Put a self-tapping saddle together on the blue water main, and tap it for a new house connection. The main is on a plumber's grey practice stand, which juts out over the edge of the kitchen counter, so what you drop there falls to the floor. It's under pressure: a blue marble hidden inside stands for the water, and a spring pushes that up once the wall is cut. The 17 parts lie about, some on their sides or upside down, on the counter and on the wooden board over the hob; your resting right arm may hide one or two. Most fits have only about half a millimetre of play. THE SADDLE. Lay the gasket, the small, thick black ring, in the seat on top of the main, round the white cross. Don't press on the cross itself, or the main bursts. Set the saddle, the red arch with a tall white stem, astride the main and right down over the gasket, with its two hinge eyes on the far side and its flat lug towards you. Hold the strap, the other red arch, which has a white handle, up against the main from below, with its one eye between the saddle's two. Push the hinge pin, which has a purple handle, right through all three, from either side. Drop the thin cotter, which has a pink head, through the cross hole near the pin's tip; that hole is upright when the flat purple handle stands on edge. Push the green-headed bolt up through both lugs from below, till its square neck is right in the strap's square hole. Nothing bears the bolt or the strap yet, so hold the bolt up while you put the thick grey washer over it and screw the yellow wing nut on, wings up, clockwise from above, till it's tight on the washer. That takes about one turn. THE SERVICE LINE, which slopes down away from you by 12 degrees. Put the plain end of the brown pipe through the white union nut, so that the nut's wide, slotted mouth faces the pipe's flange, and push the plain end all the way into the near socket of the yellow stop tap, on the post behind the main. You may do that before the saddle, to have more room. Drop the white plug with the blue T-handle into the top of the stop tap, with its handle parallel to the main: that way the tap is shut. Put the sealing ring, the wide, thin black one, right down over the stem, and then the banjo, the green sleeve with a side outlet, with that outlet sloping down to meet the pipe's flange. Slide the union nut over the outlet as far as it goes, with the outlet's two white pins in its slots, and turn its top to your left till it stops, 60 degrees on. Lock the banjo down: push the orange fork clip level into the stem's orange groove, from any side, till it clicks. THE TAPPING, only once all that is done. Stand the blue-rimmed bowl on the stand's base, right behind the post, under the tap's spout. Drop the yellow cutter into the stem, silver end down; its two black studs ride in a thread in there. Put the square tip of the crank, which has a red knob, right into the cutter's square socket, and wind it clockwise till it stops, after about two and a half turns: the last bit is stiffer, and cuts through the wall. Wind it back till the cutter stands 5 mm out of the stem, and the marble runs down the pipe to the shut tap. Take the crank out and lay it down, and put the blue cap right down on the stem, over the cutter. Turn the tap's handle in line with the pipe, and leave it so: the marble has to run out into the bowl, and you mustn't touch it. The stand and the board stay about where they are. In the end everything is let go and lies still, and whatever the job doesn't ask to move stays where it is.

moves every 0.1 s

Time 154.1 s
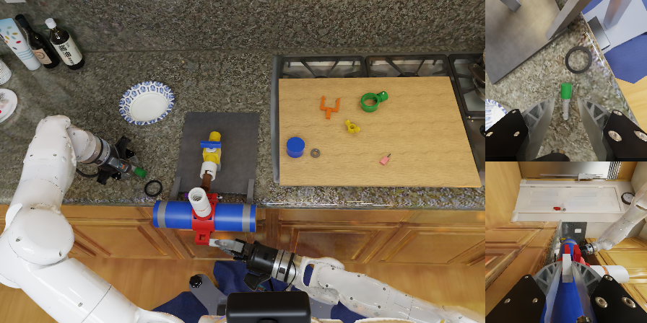C561 R468743324406499533500400499014e608727265 L403752385522595521452530418039e404650296

L504509502
L502506502e496506499
L502505502e495506499
L503505502
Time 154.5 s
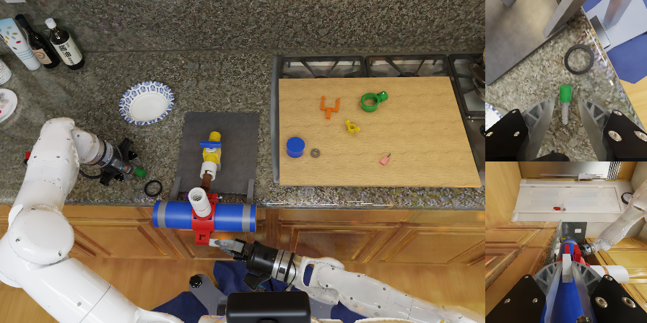C561 R468743324406499533500400499014e608727265 L404754386522595521452530418039e403653296

L503506502
L502507502
L502504501
hold
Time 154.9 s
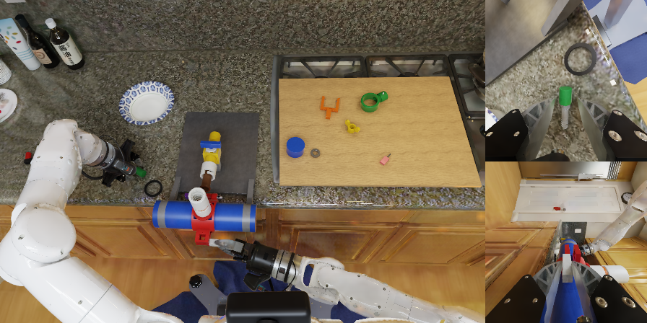C561 R468743324406499533500400499014e608727265 L404757386522595521452530417039e403653297

hold
hold
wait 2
L500499501501501500461
L500500500501501500461
